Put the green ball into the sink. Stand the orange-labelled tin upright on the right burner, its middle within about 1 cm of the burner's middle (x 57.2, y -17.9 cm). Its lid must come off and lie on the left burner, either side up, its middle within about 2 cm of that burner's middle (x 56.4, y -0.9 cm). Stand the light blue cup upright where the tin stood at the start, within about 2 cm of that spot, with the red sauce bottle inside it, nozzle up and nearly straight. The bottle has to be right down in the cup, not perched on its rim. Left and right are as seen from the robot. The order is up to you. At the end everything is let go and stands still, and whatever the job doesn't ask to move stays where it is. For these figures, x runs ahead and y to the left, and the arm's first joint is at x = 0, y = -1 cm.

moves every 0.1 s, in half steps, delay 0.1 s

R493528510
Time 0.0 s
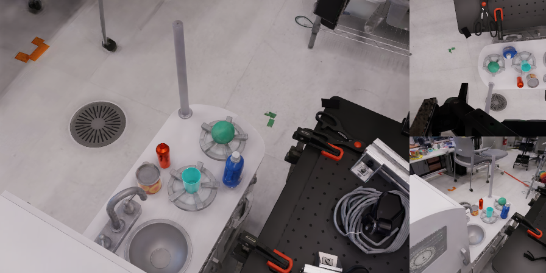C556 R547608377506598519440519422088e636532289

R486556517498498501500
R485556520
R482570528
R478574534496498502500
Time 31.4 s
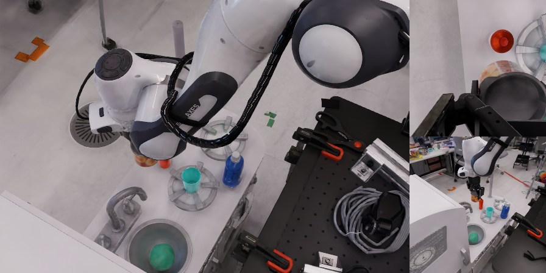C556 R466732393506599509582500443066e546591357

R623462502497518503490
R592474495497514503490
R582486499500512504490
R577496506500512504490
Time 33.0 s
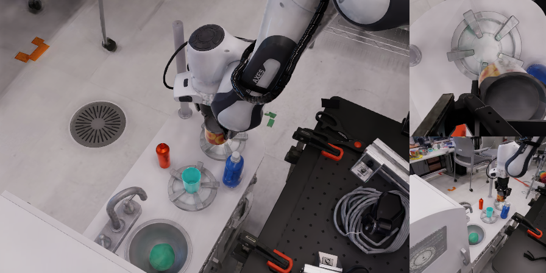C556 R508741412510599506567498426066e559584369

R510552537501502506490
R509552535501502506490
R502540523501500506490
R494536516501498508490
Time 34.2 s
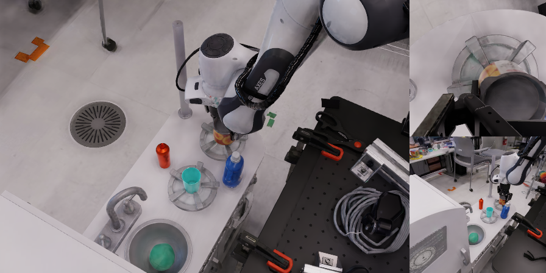C556 R513755420510599505564498423066e561598374

R488512499501496506490
R488506499501496506490
R488502499501498506490
R488502497501498506490
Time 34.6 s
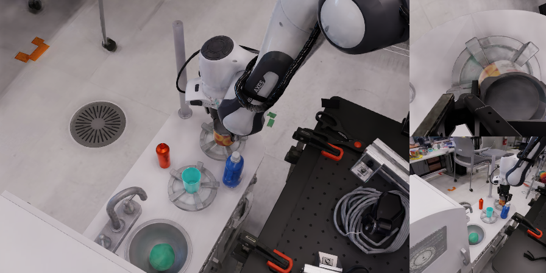C556 R514756421510599505564498424066e561600374

R488502497501498506490
R489502496501498506490
R489502496501498506490
R489502496501498506490
R489502496501498506490
R489502496501498506490
R491502495501498506490
R493502494
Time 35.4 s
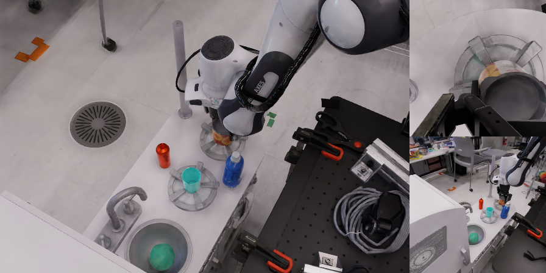C556 R513756421509599506565499424066e561600374

R497500493
R497498493
R497498493
R497498493
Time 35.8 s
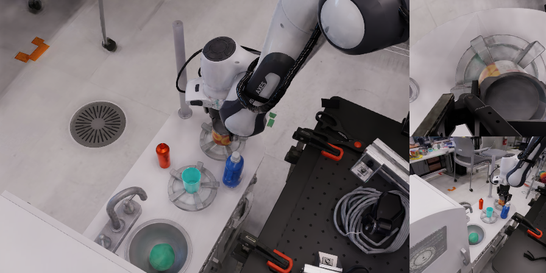C556 R512757421507600507565500424066e561600374

R497498493
R497498493
R496498491
R497498493
R499498494
R500498496
R500498496
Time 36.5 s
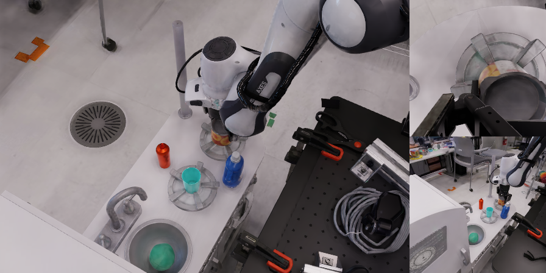C556 R512757421507600506566500425066e561600375

R499498494
R499498494498502501522
R499498494498502501522
R502498495498502501522
R502498495500500500515
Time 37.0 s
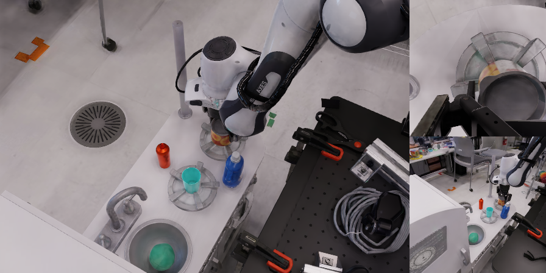C556 R512757421506600506565500424078e561600375

R502498495499500498505
R502498495
R502498495
R502498495
R502498495
R502498495
R502498495
R505498496
R505498496
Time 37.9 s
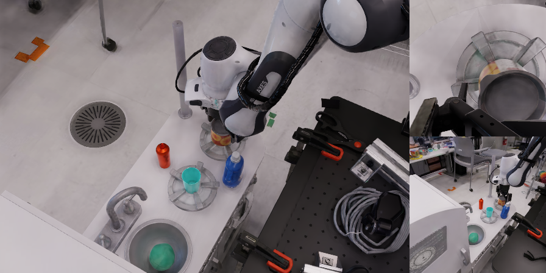C556 R512757421506600506566500425088e562600375

R505498496
R505498498
R505498498
R504498498
R504498498
R504498498
R504498498
R504498498
R504498498
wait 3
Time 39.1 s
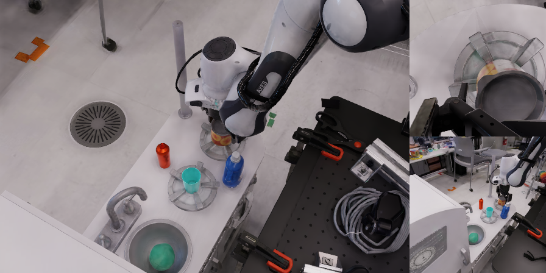C556 R512757420507600506566500424088e562600375

hold
R502470495
R505442491
R495406474499504503500
R486378458
R471374434497508503494
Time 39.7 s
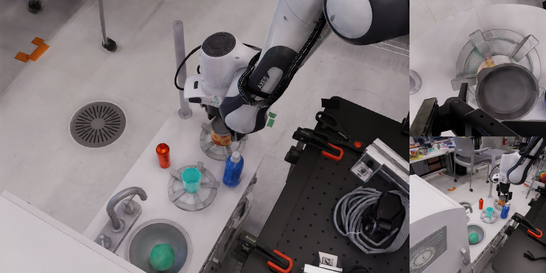C556 R511751419506600506565500424088e562595374

R461380417495510504494
R461408406495512502488
R463432405496512502492
R467454410496514502495
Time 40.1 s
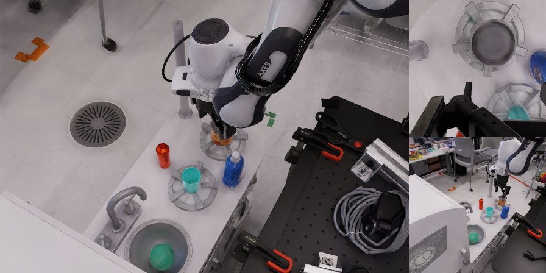C556 R503735409504600504562501421076e562581370

R466474412495514502500
R462486414495514504500
R460494419496514506500
R460512428496514506500
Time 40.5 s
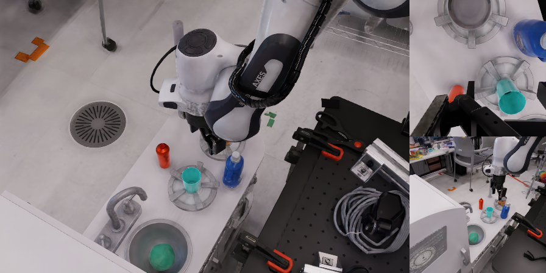C556 R498732396504600502558499418074e559576365

R462526438497512508500
R466534452497512508500
R469542464500510509500
R474536481500508509500
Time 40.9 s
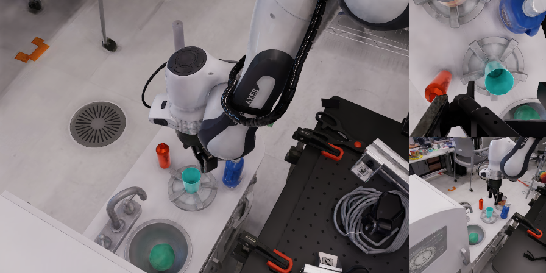C556 R494734385504600500554498416074e555577362

R478538494501506508500
R481538506501506506500
R481538511502506505500
R480538513502504505500
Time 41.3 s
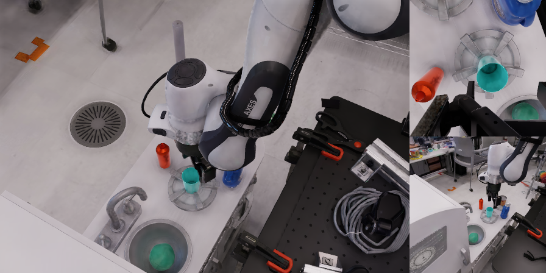C556 R493737382503600499553497415074e553579361

R477538512503504507500
R476538510503504507500
R477538512503504507500
R477534512503504507500
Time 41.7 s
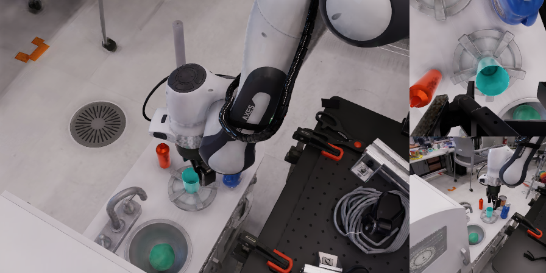C556 R493741381503600499552497415074e552582361

R476528515502502505500
R478522514502502505500
R479518516502502505500
R480516515502502505500
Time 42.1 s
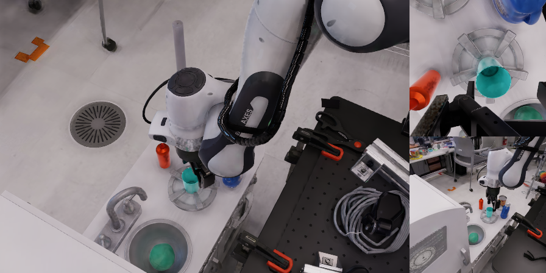C556 R493743381503600499552498415074e551583361

R480514515502502505500
R482514514502502505500
R481514513502502505500
R481514513502502505500
R481516513502502505500
R481514513502502505500
R481514513502502505500
R481514513502502505500
R481514513502502505500
R481514513502502505500
R485514511
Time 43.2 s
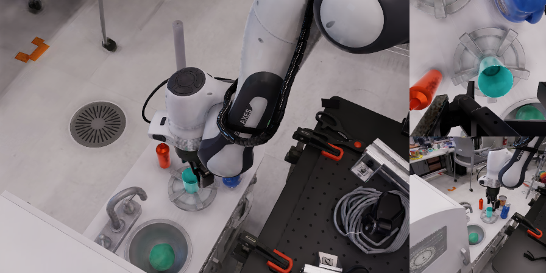C556 R492743382502600499551498414074e551584361

R489512509
R493508505
R498504505
R498502505
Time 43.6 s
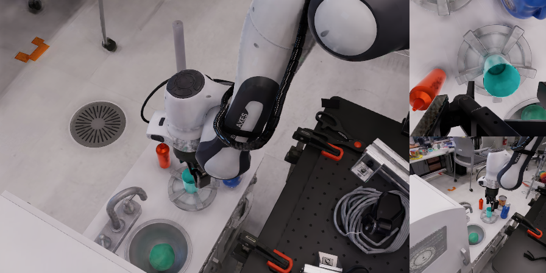C556 R490744382501600500550499414074e550586361

R500500504
hold
R501516502
R502528504
R502538504
R500532504
R498530505
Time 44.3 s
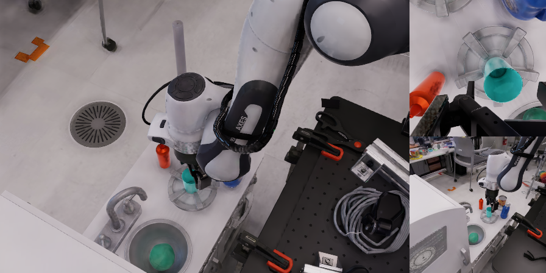C556 R491748382501600500550499414074e549588361

R496524506
R495522504
R495522504
R497522503
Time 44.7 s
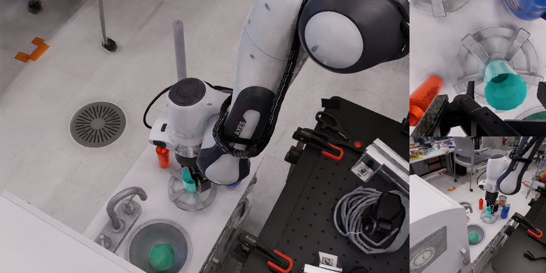C556 R491751383501600500550499413074e549592361

R497522503
R498518505
R498512505
R498506505
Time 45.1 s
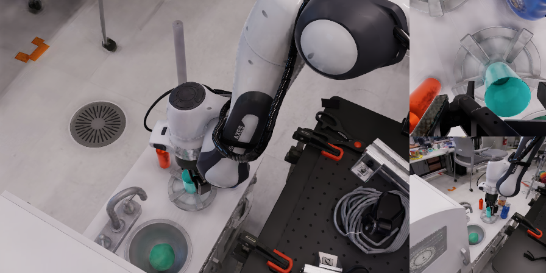C556 R491754382501600500550499413074e548594361

R497502503
R497500503
hold
hold
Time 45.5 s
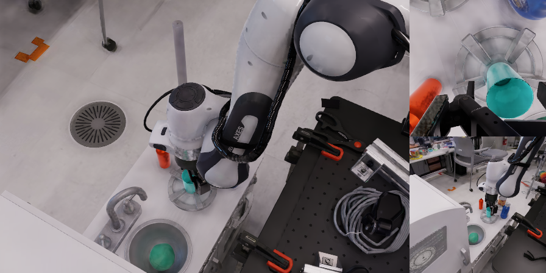C556 R491755383501600500550500413074e548595361

R501500502500498500460
R501500502500498500460
R500500500500498500460
R500500500500498500460
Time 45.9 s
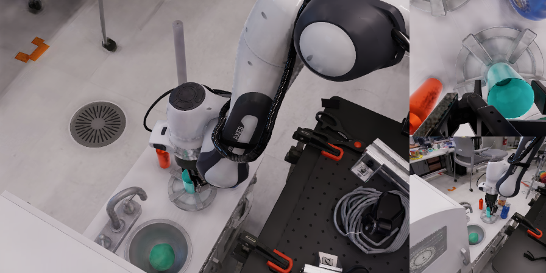C556 R491755383501600500551500414055e548595361

R500500500500498500460
R500500500500500500460
R500500500500500500460
R500500500500500500460
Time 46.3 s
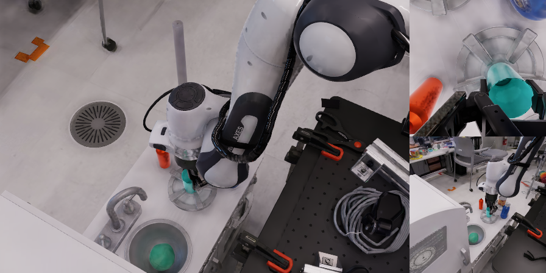C556 R490755383501600500551500414048e548595361

R504472498
R508446494
R482416499
R459390501
R434394503
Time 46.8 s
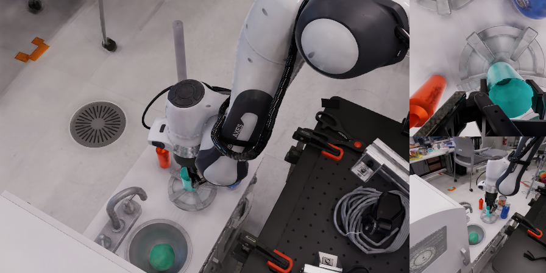C556 R489751384500600501551501414048e548592361

R419406509
R419430509
R446458506496500495490
R446490506496500495490
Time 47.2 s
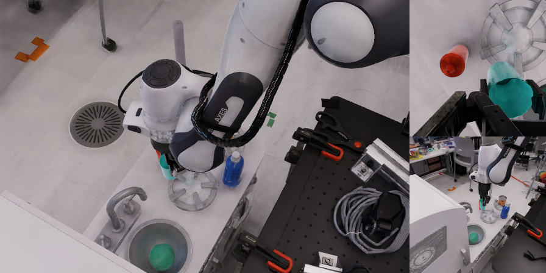C556 R476739386498600502551502414048e548587359

R440512507496500495490
R434526509496500495490
R441552506496500495490
R457568506
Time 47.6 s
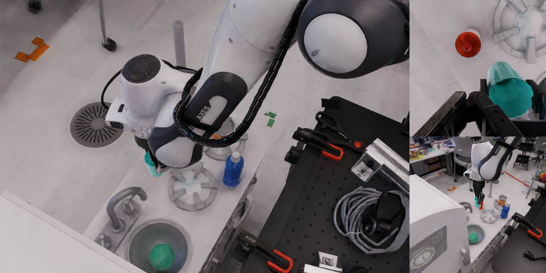C556 R467739387498600501551502414048e546592358

R472574506
R481570506
R486548508
R491536508
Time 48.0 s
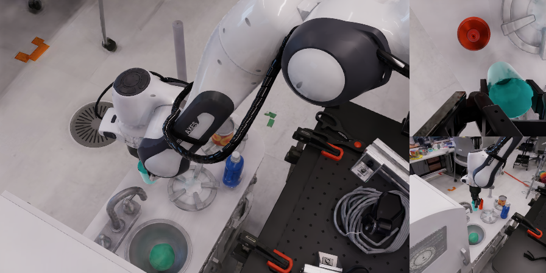C556 R463749386498600501552501414048e544603357

R492526508
R496522506
R498520505
R500518504
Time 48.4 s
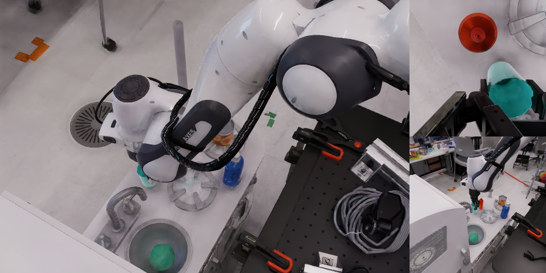C556 R462753387498600501552502414048e543609357

R502518504
R502518504
R503516503
R503510503
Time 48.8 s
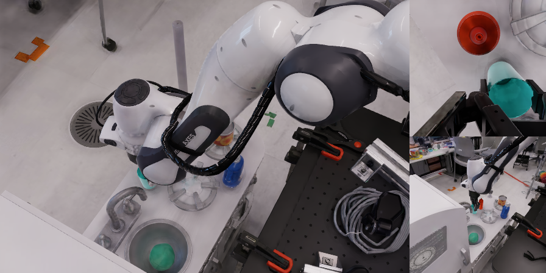C556 R462756387498600501552502414048e543612356

R503504503
R502498504
R503498503
hold
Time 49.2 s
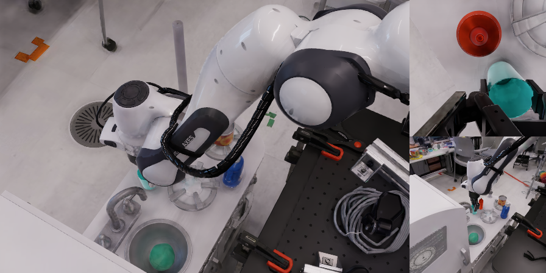C556 R462757387499600501551501414048e543613356

hold
hold
hold
hold
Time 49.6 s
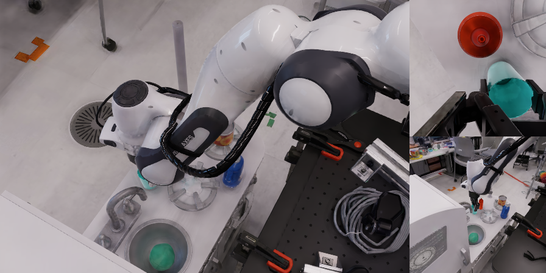C556 R462757387499600501551501414048e543613356

R500498500499500498525
R500498500500500500525
R500500500500500500525
R500500500500500500517
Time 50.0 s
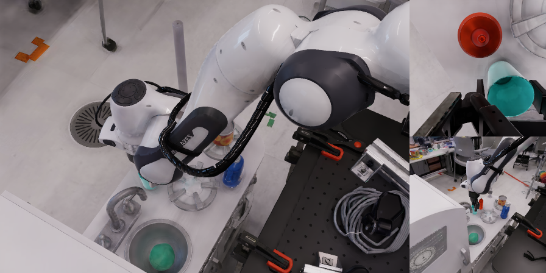C556 R462757387500600500551500414060e543614356

R500500500500500500508
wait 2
R505470498
R511440495
R520398506
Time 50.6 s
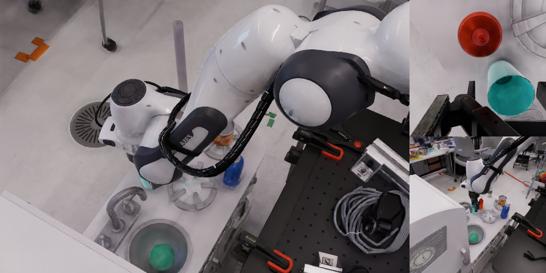C556 R462757387500600500551500414072e543612356

R531364517
R550358548499502498487
R569368572497502497487
R573414562497500497491
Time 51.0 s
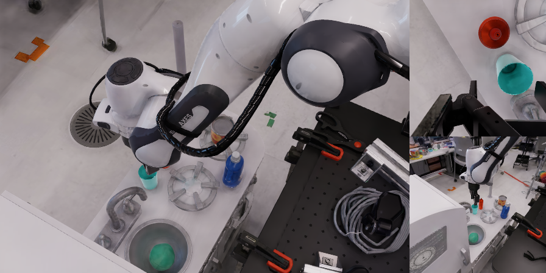C556 R461743393499600501551502414064e545602358

R564456537
R552488508
R536504493
R526504491
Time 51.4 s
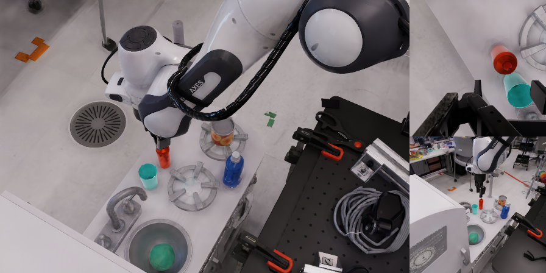C556 R468736402500600501551501414060e549595363

R521504497
R521504504
R519504505
R517504504
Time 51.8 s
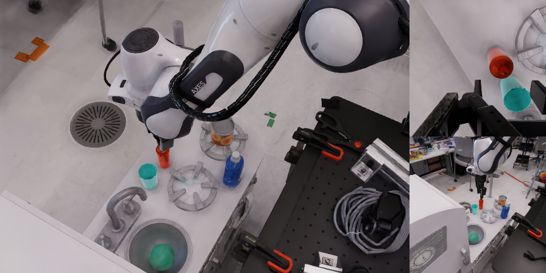C556 R469737402501600500551500414060e550595363

R514502502
R511500500
R511498500
R511498500
R511498500
R511498500
R511498500
R509498500
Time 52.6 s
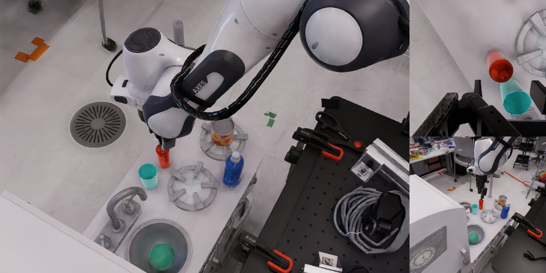C556 R471738402501600500551499414060e550596364

R506496499
R504494498
R502492499
R499492498
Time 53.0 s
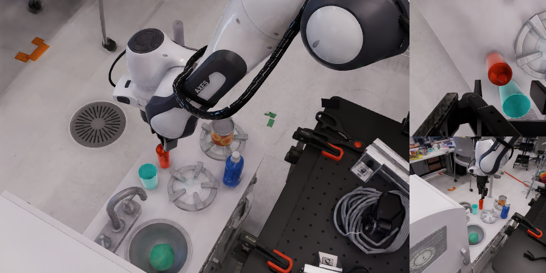C556 R471738402501600499551499414060e550596364

R500490500
R500490500
R500490500
R500490500
R500490500
R502492499
R504492498
R504494498
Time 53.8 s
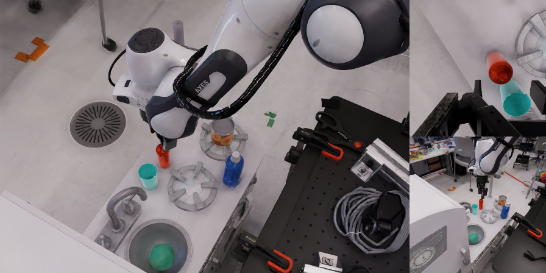C556 R471738402500600500551500414060e550595364

R504496498
hold
hold
hold
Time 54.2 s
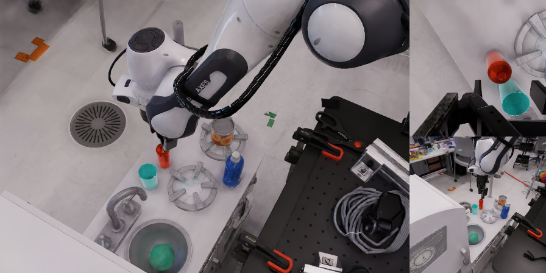C556 R471737402500600499551500414060e551595364

R503520501
R503538503
R502552504
R499548507
R495550509
R489548514
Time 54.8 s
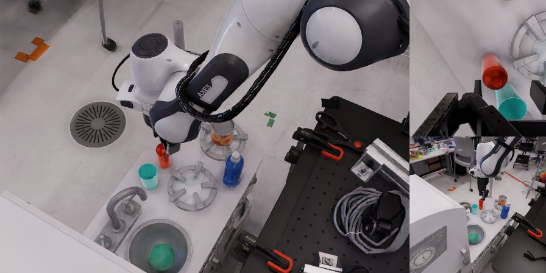C556 R473741401500600499551499414060e550597364

R487546515
R485544515
R485542515
R485542515
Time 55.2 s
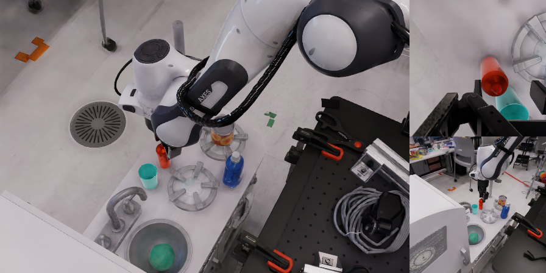C556 R473745400500600498551498414060e550600365

R485540515
R485540515
R485534515
R485528515
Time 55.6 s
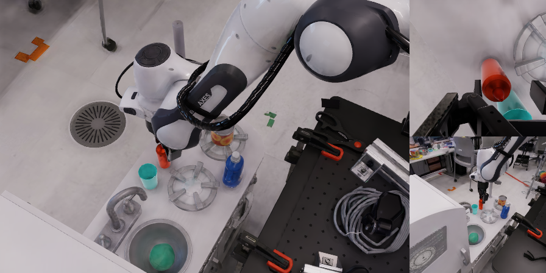C556 R473748401500600498551498414060e550602365

R485522515
R486520513
R486516513
R488510512
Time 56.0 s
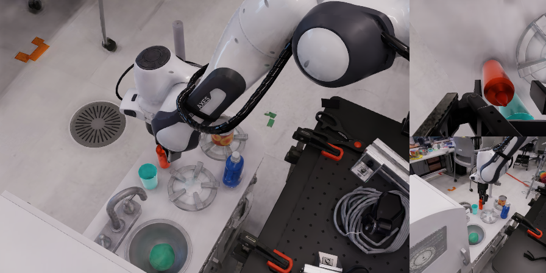C556 R473750401500600498551498414060e550605365

R489502514
R489498514
R490498513
R490498513
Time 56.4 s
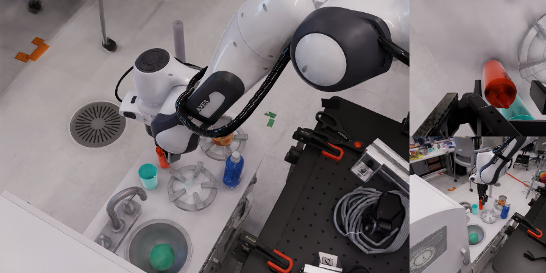C556 R473751401500600498551499414060e549606364

R492498512
R492498512
R492498512
R491498510
R491498510
R493500510
R495500509
R495500509
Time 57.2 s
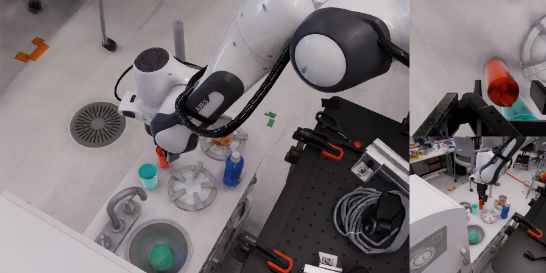C556 R472751401500600499551499414060e549606364

R494500507
R494500507
R496500506
R496500506
R496498506
R496498506
R496498506
R497498508502500499460
R497498508502500499460
R496498506502500499460
R498500505502500499460
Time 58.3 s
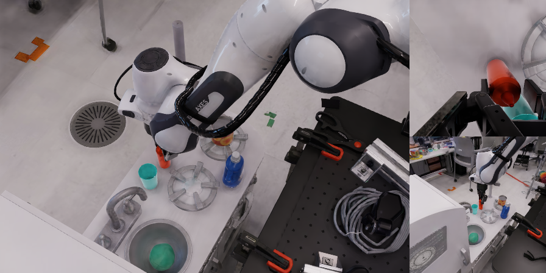C556 R472751402500600499551499414041e549606364

R497500503502500499464
R499500503502500499466
R499500503502500499466
R500500504502500499466
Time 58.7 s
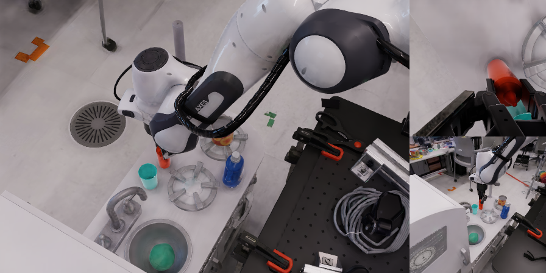C556 R472751402500600499551500414034e549606364

hold
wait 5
R504474498
R508446492
R508404492
